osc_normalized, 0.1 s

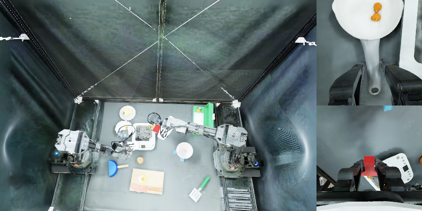R 157 -54 119, 9 7 -99, -86 52 -4, 22. L 104 207 34, 54 16 -83, 18 -98 -8, 23. Camera -206 16 1263, 43 -2 -90, 2 -100 3

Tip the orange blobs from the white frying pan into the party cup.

[0.001, 0.001, -0.019, 0.000, 0.000, 0.000, 1.00, 0.000, 0.000, 0.000, 0.000, 0.000, 0.000, 1.00]
